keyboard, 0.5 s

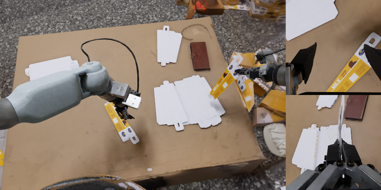R 363 788 504, -44 72 54, 90 30 33, 3. L -26 906 391, 42 91 3, -34 19 -92, 69. Camera 1051, 0 89 45, 100 0 0

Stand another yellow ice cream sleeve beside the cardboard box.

R> d103 f36 w24 i9 e8 l15 x3 L> a75 f40 w12 i4 e29 j20
